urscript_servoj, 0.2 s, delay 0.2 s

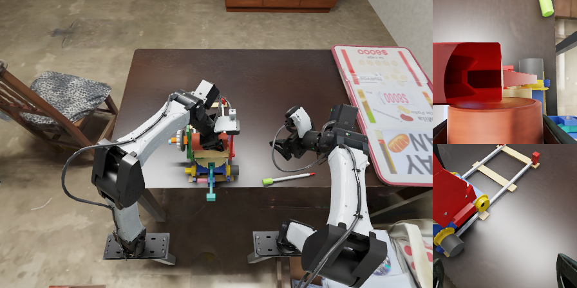R joints -19 68 63 -56 -44 -51, 290 -227 238, 56 55 -62, 70 -72 -1, 85. L joints -33 107 96 -61 23 52, 314 -35 172, 2 -49 -87, -100 -2 -1, 61. Camera -98 -2 843, 51 -2 -86, -2 -100 2
servoj([-0.3294, 1.1895, 1.1025, -0.9727, -0.7736, -0.8875]) # right
rq_move(34) # right
servoj([-0.5779, 1.8690, 1.6757, -1.0702, 0.4076, 0.9148]) # left
rq_move(96) # left

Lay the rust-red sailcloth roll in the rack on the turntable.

rq_move(31) # right
servoj([-0.5653, 1.8959, 1.6908, -1.0522, 0.4356, 0.9292]) # left
rq_move(203) # left
